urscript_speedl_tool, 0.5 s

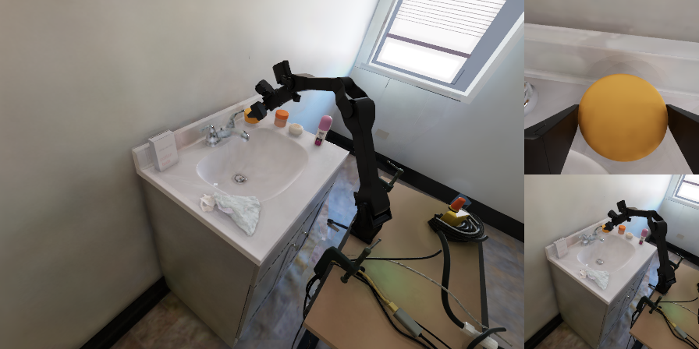R 40 468 901, -63 71 32, 45 0 89, 69. Camera 519, 10 66 74, 99 -15 0

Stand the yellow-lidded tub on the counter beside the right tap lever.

speedl(in_tool([-0.015, 0.000, 0.013, 0.00, 0.00, 0.00]), a=5)
rq_move(1)
